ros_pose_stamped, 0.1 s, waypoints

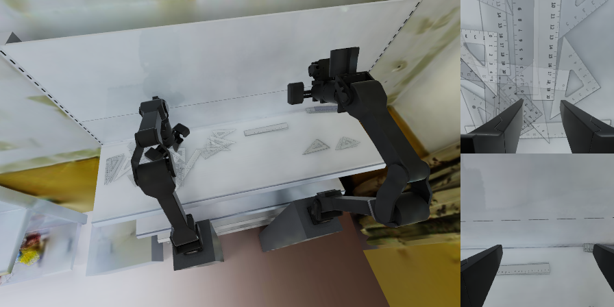R 362 -239 279, 78 -1 -63, -2 -100 0, 86. L 343 268 55, -7 5 -100, 69 -71 -8, 33. Camera -85 118 754, 47 -10 -87, -21 -98 0
right_pose: {position: {x: 0.3616, y: -0.2388, z: 0.2789}, orientation: {x: 0.903, y: -0.011, z: 0.429, w: 0.003}}
right_gripper: {position: 0.0856}
left_pose: {position: {x: 0.3431, y: 0.2677, z: 0.0547}, orientation: {x: -0.926, y: -0.376, z: 0.025, w: 0.035}}
left_gripper: {position: 0.0327}

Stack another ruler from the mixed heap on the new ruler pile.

right_pose: {position: {x: 0.3616, y: -0.2388, z: 0.2792}, orientation: {x: 0.903, y: -0.011, z: 0.430, w: 0.003}}
left_pose: {position: {x: 0.3428, y: 0.2692, z: 0.0545}, orientation: {x: -0.923, y: -0.381, z: 0.025, w: 0.035}}
left_gripper: {position: 0.0332}
